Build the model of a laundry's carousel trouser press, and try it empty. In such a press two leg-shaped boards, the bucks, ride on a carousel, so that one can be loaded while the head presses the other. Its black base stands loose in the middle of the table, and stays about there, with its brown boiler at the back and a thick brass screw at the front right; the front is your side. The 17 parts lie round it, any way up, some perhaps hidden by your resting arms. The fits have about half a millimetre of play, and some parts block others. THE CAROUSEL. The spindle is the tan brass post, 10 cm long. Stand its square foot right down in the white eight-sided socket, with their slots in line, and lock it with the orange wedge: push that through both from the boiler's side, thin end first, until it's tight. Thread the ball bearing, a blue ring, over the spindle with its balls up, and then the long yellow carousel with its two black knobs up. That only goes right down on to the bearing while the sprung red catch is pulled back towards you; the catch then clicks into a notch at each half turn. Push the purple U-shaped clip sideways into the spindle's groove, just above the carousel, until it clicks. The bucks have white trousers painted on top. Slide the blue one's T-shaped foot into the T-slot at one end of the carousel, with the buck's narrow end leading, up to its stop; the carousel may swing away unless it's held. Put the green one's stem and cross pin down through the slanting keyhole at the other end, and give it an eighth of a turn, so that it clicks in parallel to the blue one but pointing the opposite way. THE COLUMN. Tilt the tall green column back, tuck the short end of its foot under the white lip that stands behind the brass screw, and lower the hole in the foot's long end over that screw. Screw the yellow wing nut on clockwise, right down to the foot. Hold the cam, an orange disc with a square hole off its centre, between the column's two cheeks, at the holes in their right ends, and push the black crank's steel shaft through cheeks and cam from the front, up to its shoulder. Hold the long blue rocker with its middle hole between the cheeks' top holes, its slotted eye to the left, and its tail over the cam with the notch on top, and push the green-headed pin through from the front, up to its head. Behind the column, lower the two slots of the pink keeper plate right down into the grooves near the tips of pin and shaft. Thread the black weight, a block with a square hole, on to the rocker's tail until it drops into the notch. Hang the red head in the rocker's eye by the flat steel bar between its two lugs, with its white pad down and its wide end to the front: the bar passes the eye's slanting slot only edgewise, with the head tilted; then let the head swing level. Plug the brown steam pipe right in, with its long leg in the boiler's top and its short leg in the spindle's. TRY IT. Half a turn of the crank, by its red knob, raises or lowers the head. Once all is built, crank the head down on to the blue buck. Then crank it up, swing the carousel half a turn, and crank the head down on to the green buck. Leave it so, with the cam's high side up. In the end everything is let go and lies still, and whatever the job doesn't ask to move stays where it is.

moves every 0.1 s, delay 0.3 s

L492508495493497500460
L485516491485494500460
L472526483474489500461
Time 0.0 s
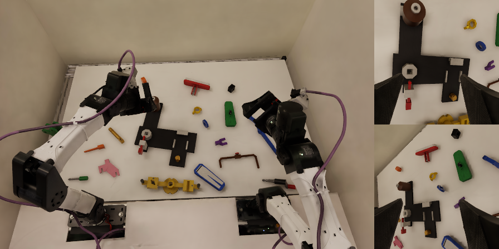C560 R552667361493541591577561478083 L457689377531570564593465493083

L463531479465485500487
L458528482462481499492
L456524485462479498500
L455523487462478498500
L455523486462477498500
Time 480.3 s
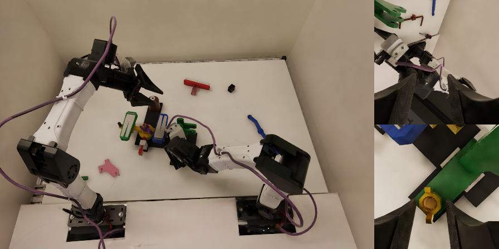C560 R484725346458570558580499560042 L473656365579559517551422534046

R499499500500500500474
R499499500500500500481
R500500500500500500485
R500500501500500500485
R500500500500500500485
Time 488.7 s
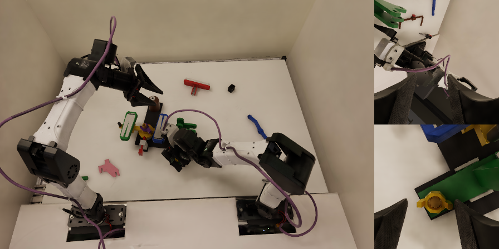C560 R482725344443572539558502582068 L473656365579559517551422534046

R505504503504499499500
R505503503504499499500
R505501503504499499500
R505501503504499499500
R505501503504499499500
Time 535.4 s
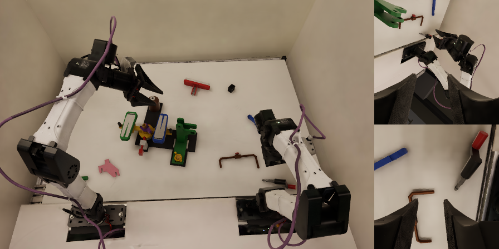C560 R579712330549587500496502400036 L473656365579559517551422535046

R504515470493513504500
R499511478494508504500
R497508484495504504500
R496505489496503504500
R495505489496502504500
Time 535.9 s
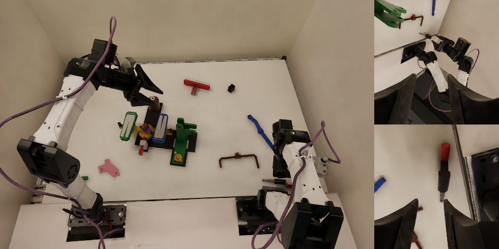C560 R584715320546588489474501403036 L473656365579559517551422535046

R495505490495502504500
R495505490495501503500
R496504491495501503500
R497502492496501502500
R498501494497501501500
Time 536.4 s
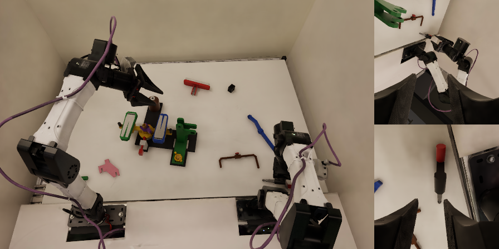C560 R584716319545589488473501404036 L473656365579559517551422535046

R499500496
hold
hold
hold
hold
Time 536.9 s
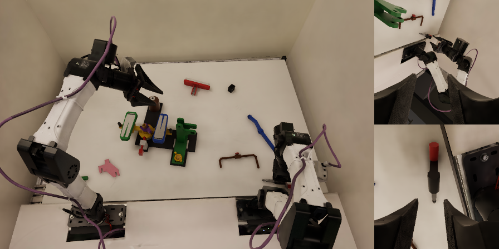C560 R583716317543589485472497404036 L473656365579559517551422535046

hold
R504505504502499498500
R507510508503498496500
R510518508504497496500
R513519510504495495500
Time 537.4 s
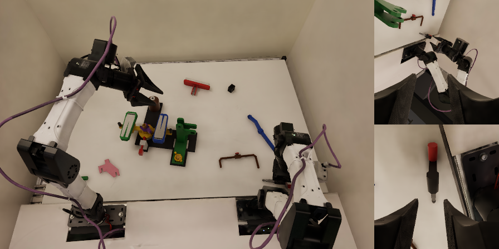C560 R583717317543589485471497404036 L473656365579559517551422535046

R515518510504495494500
R515513509503496494500
R514509507502497495500
R513506504502498496500
R512505502501498496500
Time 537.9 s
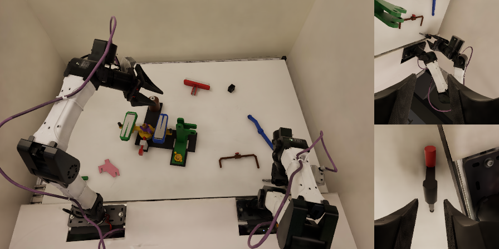C560 R585725316544588485472498404036 L473656365579559517551422535046

R510504502500498496500
R509504501500498496500
R509503500500499497500
R509503499500499497500
R508501501500498497500
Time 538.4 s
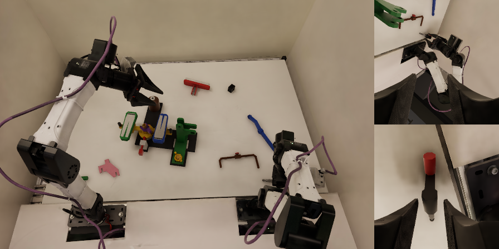C560 R586727315545588485471498404036 L473656365579559517551422535046

R507500503500497497500
R507498504501497496500
R507498504500498496500
R507498504501498496500
R507498504500498497500
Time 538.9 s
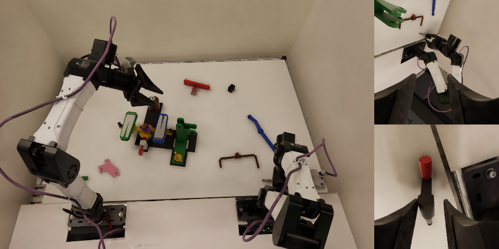C560 R587729314544588483470496405036 L473656365579559517551422535046

R506498504501498497500
R504499503
R503499502
R502499501
hold
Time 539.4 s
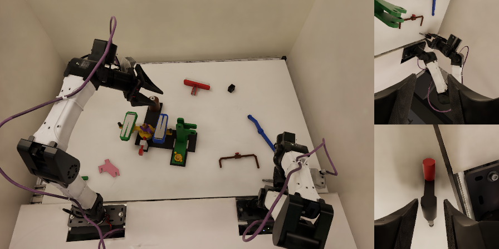C560 R588728315546587484472497404036 L473656365579559517551422535046

hold
hold
R499499501500500500472
R499499501500500500472
R500499501501500500481
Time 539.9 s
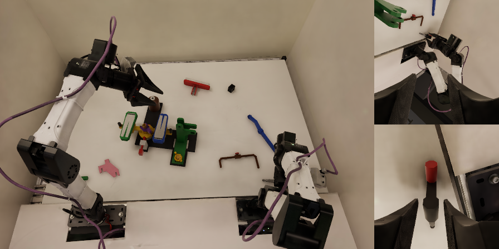C560 R589728315547587484472498404036 L473656365579559517551422535046

R500499501501500500489
R500499501501500500489
R499500500500500500489
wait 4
R498490493497501501490
R496480486494502502490
R494463497496498503490
R493449513501493504490
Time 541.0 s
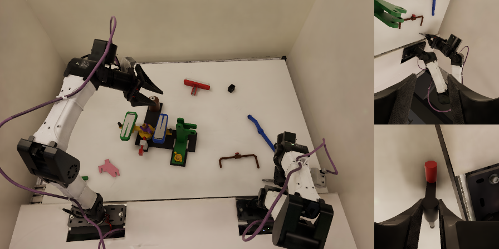C560 R589728315547587484472497404020 L473656365579559517551422535046

R486458525502482507490
R477474527499471511490
R469493521494463513490
R466501519493459514490
R465502520494457514490
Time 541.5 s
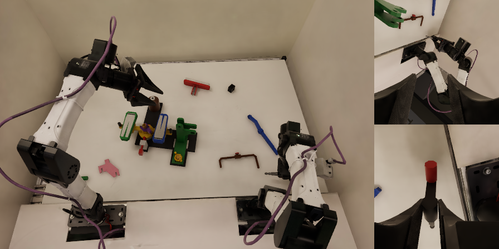C560 R587714320547588491484499401020 L473656365579559517551422535046

R465501524497456513490
R465500525499455513490
R464499526500454513490
R463498525501454512490
R462498524501454512490
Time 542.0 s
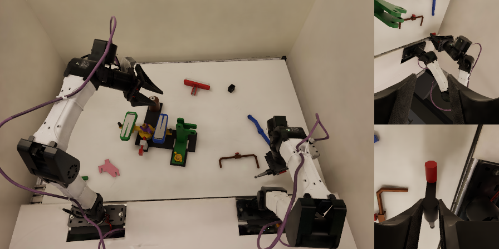C560 R576716325538593500534486407020 L473656365579559517551422535046

R461498523502454512490
R461498521502454512490
R460497520503454511490
R459496519503453511490
R458496518504453511490
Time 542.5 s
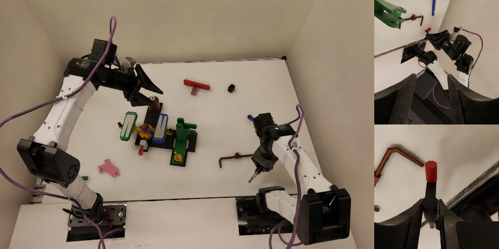C560 R565718329524596512578489438020 L473656365579559517551422535046

R457495518504453511490
R456495516505453511490
R455495515505453511490
R455494513506453512490
R454494512507453512490
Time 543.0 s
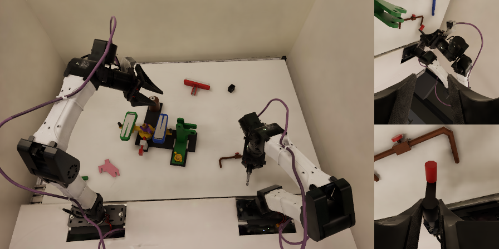C560 R553719332508598519599495488020 L473656365579559517551422535046

R452493511508452512490
R451493509508452512490
R450493507508452513490
R449492506508453513490
R447490504509453514490
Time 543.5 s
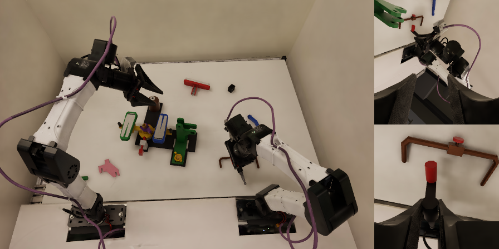C560 R540720332490598520591501542020 L473656365579559517551422535046

R446490502509452515490
R445489500510452516490
R444488498510453516490
R444488495510454516490
R444487492509455517490
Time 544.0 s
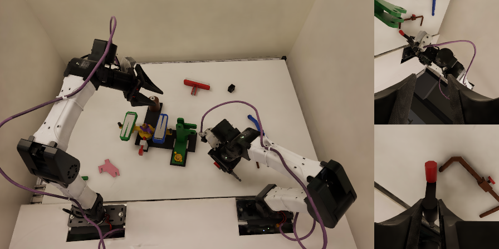C560 R527721330474595514557503582020 L473656365579559517551422535046

R444486493510460518490
R443483495510465519490
R452492496507474517490
R463501495504481513490
R476508495501488510490
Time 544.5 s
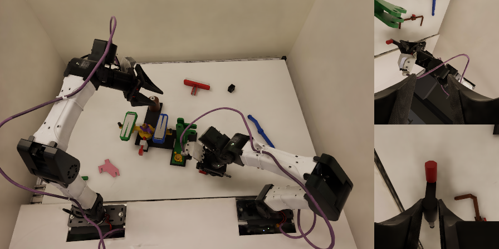C560 R514721325461592505511499599020 L473656365579559517551422535046

R486513492499491506490
R490511492497493505490
R489505493497494506490
R487500495498495507490
R487498495499495507490
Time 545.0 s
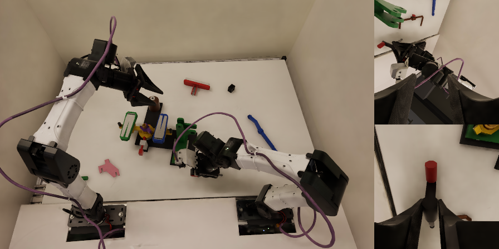C560 R509724324457590503500497600020 L473656365579559517551422535046

R488499495498495507490
R488499494498495507490
R490499495498496506490
R492499496499497504490
R495498497500498503490
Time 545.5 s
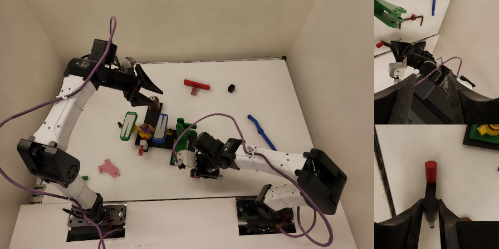C560 R508724323455589502498497600020 L473656365579559517551422535046

R497499498
hold
hold
hold
hold
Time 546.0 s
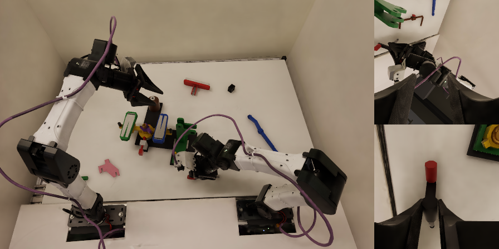C560 R506724322452588499495498600020 L473656365579559517551422535046

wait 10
R501502501
R501504502
R501507502499500499490
R500509502
R499509502
R498510502
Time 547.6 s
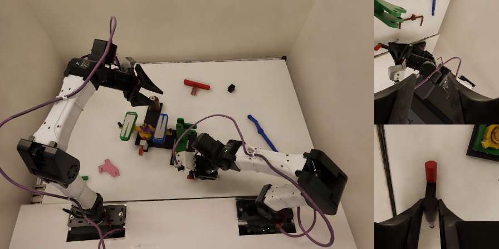C560 R506724322452588499495498600020 L473656365579559517551422535046

R498510502499499500490
R498509503
R498508503
R498506502
R498505501
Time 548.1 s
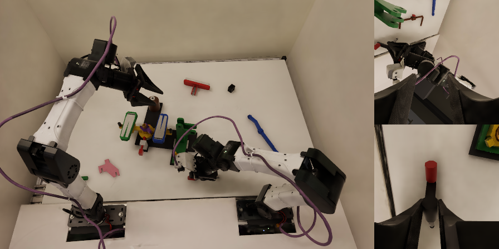C560 R506727322452588499495498600020 L473656365579559517551422535046

R498504501
R498504500
R499504500
R499502500
hold
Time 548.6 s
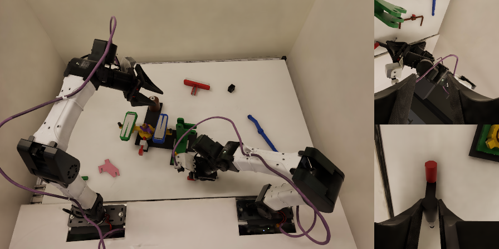C560 R506728322452588499494498600020 L473656365579559517551422535046

hold
hold
hold
R500499500500500500516
R500499501501500500516
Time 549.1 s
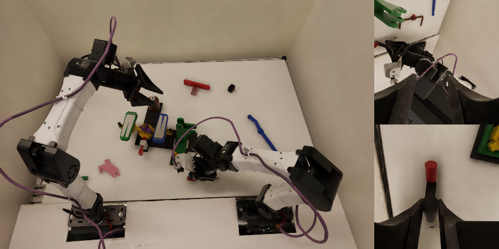C560 R505728322452588498493499600020 L473656365579559517551422535046

R502495501501501500514
R505490502
R510482502
R514474502
R513471501
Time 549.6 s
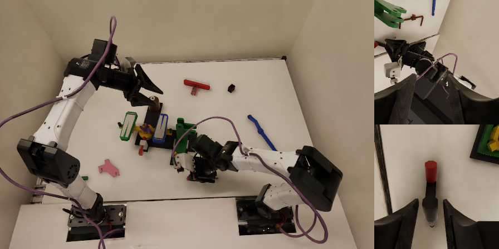C560 R506728322452588498493499600035 L473656365579559517551422535046

R510471500
R506475500
R504480500
R502484500
R500486501
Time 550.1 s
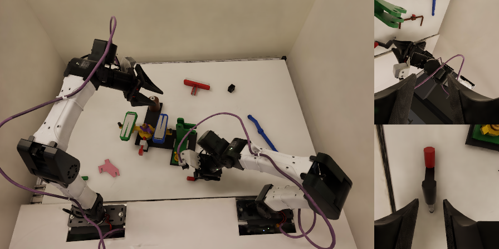C560 R510722323452588499495498600035 L473656365579559517551422535046

R498486501
R497486502
R496486503
R496486503
R496488503
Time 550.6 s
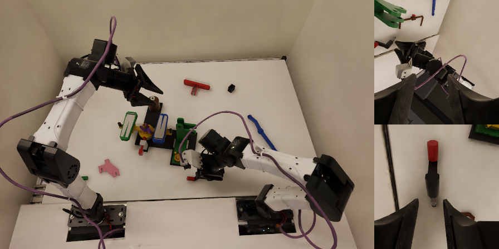C560 R512722322454589498494500600035 L473656365579559517551422535046

R498493502
hold
hold
hold
hold
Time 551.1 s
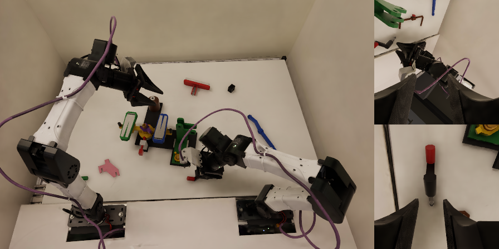C560 R511718323451587499494498600035 L473656365579559517551422535046

hold
L499508511504499504488
L498515522508497508488
L494527542515494515491
L491537559520491521500
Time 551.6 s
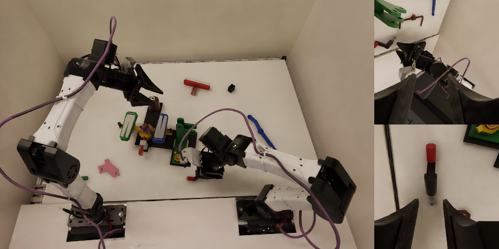C560 R511718323452588499494498600035 L473657365579559517552422535043

L488543569523490524500
L488543572523490525500
L487540572524490525500
L486537573524489526500
L483535573525488527500
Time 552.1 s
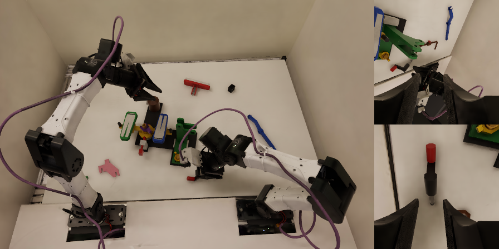C560 R511718323452588499494498600035 L470671381562571532565430529034

L481532574525487527500
L478530575526486528500
L475527575526485529500
L472525574526483531500
L469522572527482532500
